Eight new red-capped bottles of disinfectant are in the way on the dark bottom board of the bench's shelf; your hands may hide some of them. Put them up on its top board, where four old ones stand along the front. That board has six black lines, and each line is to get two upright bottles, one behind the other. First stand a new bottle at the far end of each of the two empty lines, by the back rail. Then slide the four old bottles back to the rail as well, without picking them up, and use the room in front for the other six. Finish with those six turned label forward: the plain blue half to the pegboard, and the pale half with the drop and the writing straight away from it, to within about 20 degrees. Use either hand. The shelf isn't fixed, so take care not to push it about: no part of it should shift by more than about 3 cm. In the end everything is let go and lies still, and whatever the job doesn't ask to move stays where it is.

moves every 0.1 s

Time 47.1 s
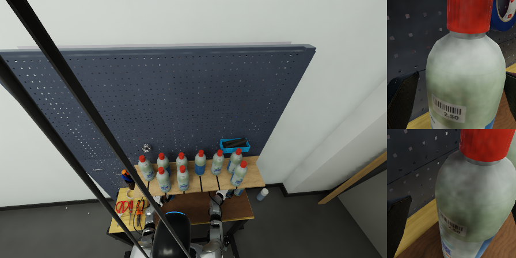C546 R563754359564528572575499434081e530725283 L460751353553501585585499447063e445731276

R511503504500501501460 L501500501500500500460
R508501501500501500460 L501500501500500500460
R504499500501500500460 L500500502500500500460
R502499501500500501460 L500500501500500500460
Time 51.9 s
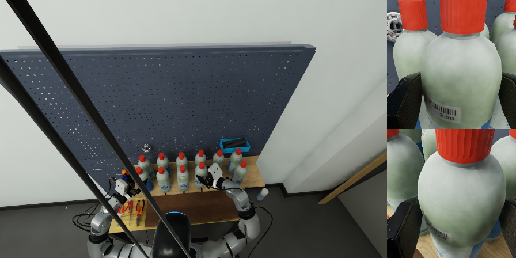C546 R509671341429529564567501574058e558679283 L440668334554502584584500446057e406696267

hold
hold
R501501500500496500490 L499501499500497500490
R502501500500492500490 L499501499500494500490
R504504501500486500490 L499504498500489500490
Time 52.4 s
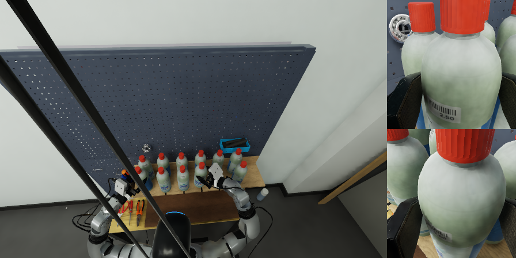C546 R509670341424527559561502579058e558679284 L439668334549501587587500451057e406697267

R505508502499482499490 L499508497499487500490
R504510501499479498490 L499509497499487500490
R504511500499479498490 L499508498500488501490
R504513500499483498490 L500506499500491500490
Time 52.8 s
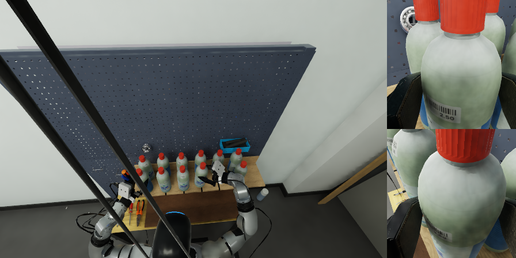C546 R510672341411526538540501592058e556679286 L439670333536502593593501464057e406698266

R504513500498486498490 L499505499500492500490
R502510500498489499490 L499505500499496500490
R501507499498491499490 L499505500
R500506499498495499490 L499504501499499500520
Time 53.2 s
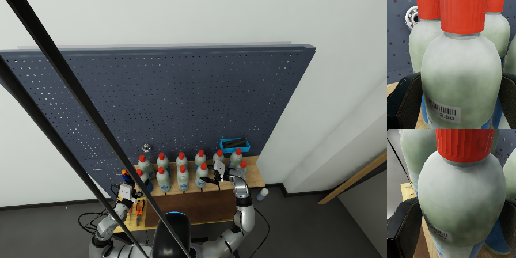C546 R511674341407526527528501596058e555679289 L440670333531501595595501468058e406698266

R500505499498498499490 L499504500499499500520
R499504499498499499519 L499504500499499500516
R499503498498499499519 L500512501496500502500
R499504499497499499516 L500503502500502501500
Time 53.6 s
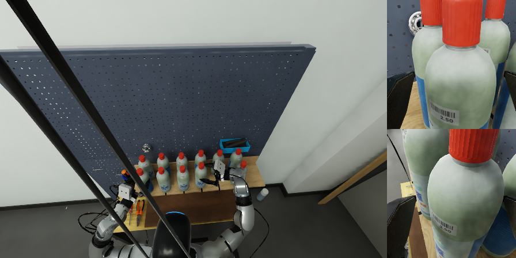C546 R510673341407526526526498597074e554679289 L439669333531499595595500469075e406698266

R499507499495500499500 L501492504503504500500
R509508498496501500500 L501481504508513498500e500499503
R518507496497502500500 L501475504511521495500e501501506
R525511493501506506500 L501478503511528494500
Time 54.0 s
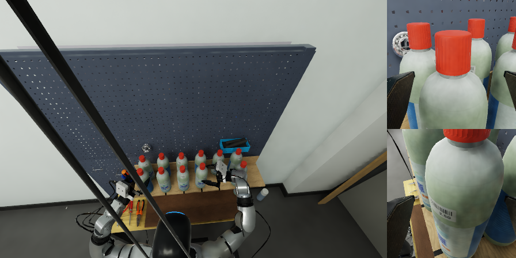C546 R515676340407527527529503596076e556680286 L441662334549488586587500450075e406698268

R527515490505510511500 L501484502509532494500
R520518488509513514494 L501492501506536495500
R512510487514514516494e518514452 L501496500505538495500
R515509486516517514500e514509449 L501499498504540495500
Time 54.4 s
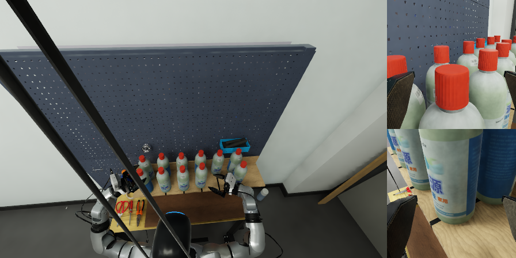C546 R525690336412513546547506588071e563688270 L442657333581475553555501417075e407696274

R521510485517519512500 L501502498502541495500
R534516482517526506500 L500506499500533496500
R545521480516531501500 L499511501497525498500
R550529483512537497500 L500511502496514500460
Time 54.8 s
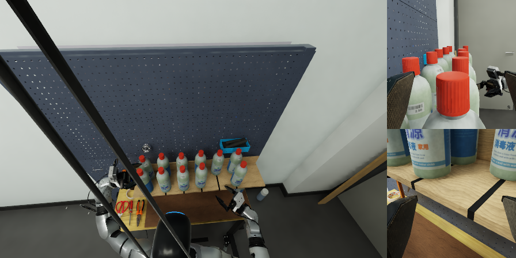C546 R539702329434500575575501566071e563695250 L442656332593468519520501402069e410690284

R549533488509539495500 L501507502497506501460
R546544503503540494500 L501505500498502501460
R545551516498540495500 L502501499500501500460
R543560529491540497500 L502500499500501500465
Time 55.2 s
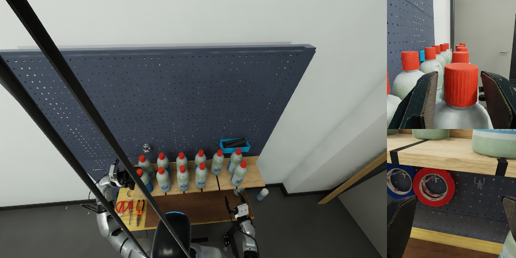C546 R559718333486498599599496514071e557708245 L441657333593469517518500402036e411690286

R545566534486542500500 L502500499500501500465
R541565536483541502500 L503500499500501500465
R539562534481540504500e481531544 L502500499
R532551526481534505500 L501500500500492500490
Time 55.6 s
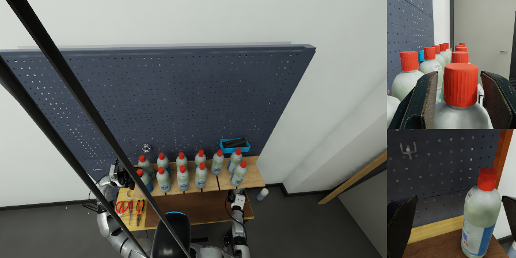C546 R571734346528512595596502471071e553717257 L442657333593469519519500402036e410691284

R528543520482529505500 L500501502500482500490
R521530511486521503500 L500500503500468501490
R514523507489515503500 L500499505500459501490
R507514501493507501500 L499497504500455502490
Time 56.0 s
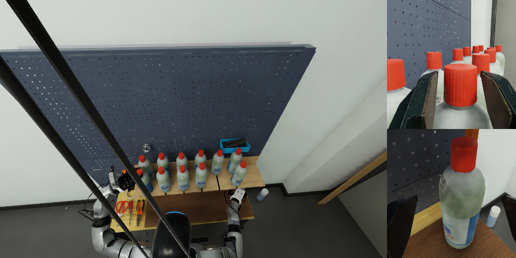C546 R579743352551528582585502447071e549720269 L441657334576467557560500420035e407697272

R501508499496502500500 L497497505500453502490
R498505498 L494500504499454502490
R497503499 L493500503499455501490
R497503499 L491501503499457501490
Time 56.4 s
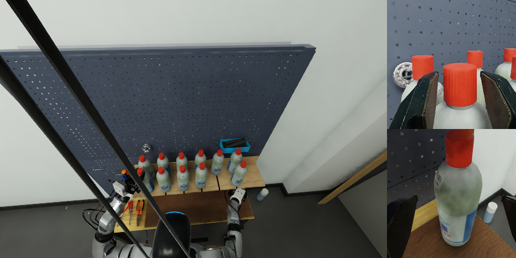C546 R579744351551528581584501446071e548720270 L440657335541469586590500457035e407701267

R497502499 L491502502499458500490
R497501499 L492502502499464500490
R497500500 L492502501499470499490
L494502501499483499490
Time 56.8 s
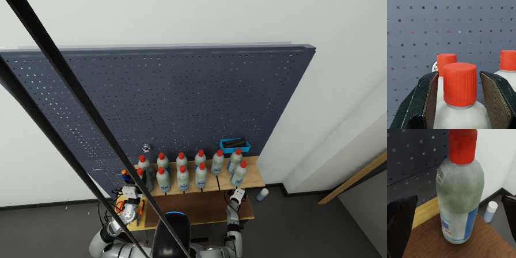C546 R578744351551529581585501447071e548720270 L440657335505470595600503496035e406695270

L495502501500492498490
L495502502500497498490
L497501502e499496497
L497502502e499496496
